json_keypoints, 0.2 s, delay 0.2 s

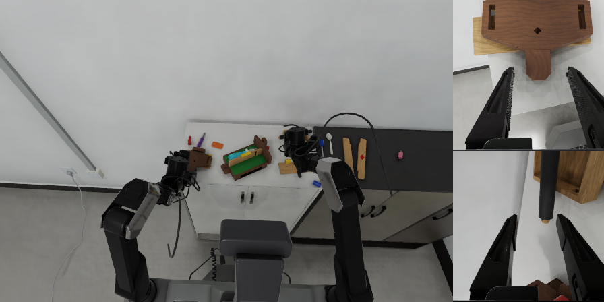R 580 -185 62, 85 6 -53, -52 -13 -85, 38. L 414 214 55, 75 -15 -65, -21 -98 -3, 49. Camera -84 50 927, 56 2 -83, 3 -100 0
{"right": {"points": [478.0, -191.8, 124.7, 594.9, -181.1, 86.2, 564.7, -188.9, 36.8]}, "left": {"points": [324.7, 231.1, 133.0, 406.8, 179.9, 54.0, 421.5, 247.3, 55.9]}}

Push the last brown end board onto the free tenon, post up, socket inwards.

{"right": {"points": [477.9, -191.7, 124.9, 594.9, -181.0, 86.6, 564.4, -188.9, 36.7]}, "left": {"points": [338.3, 229.5, 111.8, 419.7, 176.5, 33.2, 435.4, 244.9, 34.7]}}
